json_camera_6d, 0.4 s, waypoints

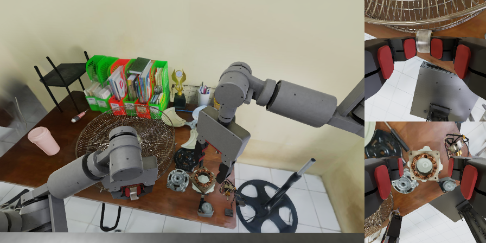R 119 198 748, -4 70 71, 66 55 -51, 106. L -209 314 760, -15 62 77, 97 -4 22, 12. Base. Camera 799, 0 -72 -70
{"right": {"position": [0.119, 0.198, 0.748], "rotation": [0.753, -0.445, 0.485, 0.657, 0.553, -0.512], "gripper": 0.106}, "left": {"position": [-0.209, 0.314, 0.760], "rotation": [-0.167, -0.784, 0.598, 0.975, -0.040, 0.220], "gripper": 0.012}, "base": [0.000, 0.000, 0.000]}

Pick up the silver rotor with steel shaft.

{"right": {"position": [0.119, 0.198, 0.748], "rotation": [0.752, -0.446, 0.485, 0.658, 0.554, -0.511], "gripper": 0.106}, "left": {"position": [-0.207, 0.315, 0.758], "rotation": [-0.169, -0.781, 0.601, 0.974, -0.040, 0.222], "gripper": 0.001}, "base": [0.000, 0.000, 0.000]}
